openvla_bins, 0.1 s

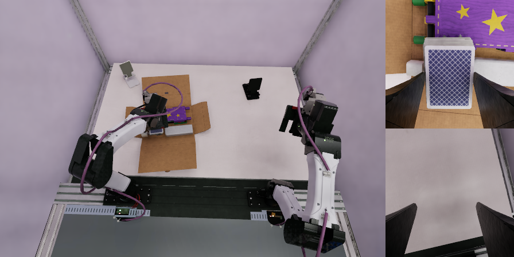R 397 -13 812, 18 -35 92, 97 21 -11, 83. L -178 -19 988, -13 -12 98, 98 -14 11, 67. Camera 930, 0 -49 -87

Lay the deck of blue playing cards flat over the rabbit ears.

128 128 128 128 128 128 246 127 123 133 128 127 128 78
